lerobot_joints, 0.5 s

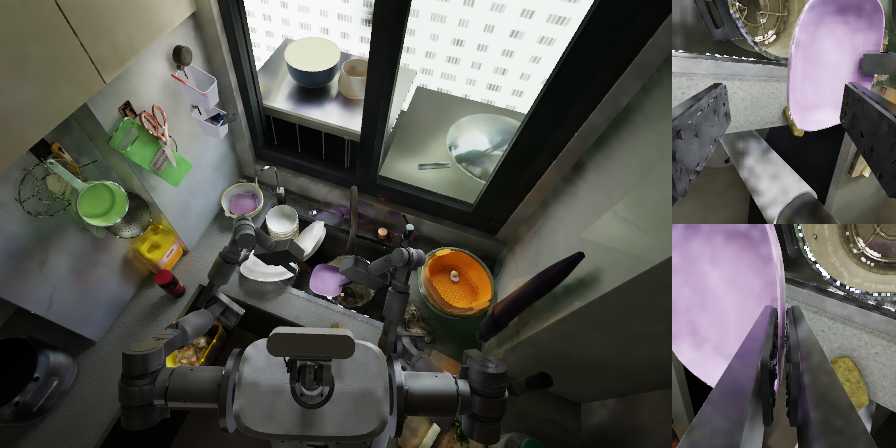R joints 130 -108 -79 -92 16 125 21, 425 -77 370, 4 55 -84, -15 -82 -55, 3. L joints -125 -97 123 -106 -49 113 -54, 451 85 423, -11 -55 -83, -14 -82 56, 60. Camera -113 -35 1638, 54 -1 -84, 2 -100 2
{"right_j1.pos": 129.7, "right_j2.pos": -107.7, "right_j3.pos": -79.4, "right_j4.pos": -92.0, "right_j5.pos": 15.6, "right_j6.pos": 125.3, "right_j7.pos": 21.4, "right_grip.pos": 3, "left_j1.pos": -124.8, "left_j2.pos": -97.3, "left_j3.pos": 123.2, "left_j4.pos": -105.8, "left_j5.pos": -49.0, "left_j6.pos": 113.2, "left_j7.pos": -54.0, "left_grip.pos": 64}

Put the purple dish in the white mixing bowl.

{"right_j1.pos": 129.7, "right_j2.pos": -107.7, "right_j3.pos": -79.4, "right_j4.pos": -92.0, "right_j5.pos": 15.6, "right_j6.pos": 125.3, "right_j7.pos": 21.4, "right_grip.pos": 0, "left_j1.pos": -123.3, "left_j2.pos": -97.5, "left_j3.pos": 124.8, "left_j4.pos": -105.0, "left_j5.pos": -47.4, "left_j6.pos": 110.6, "left_j7.pos": -52.4, "left_grip.pos": 28}
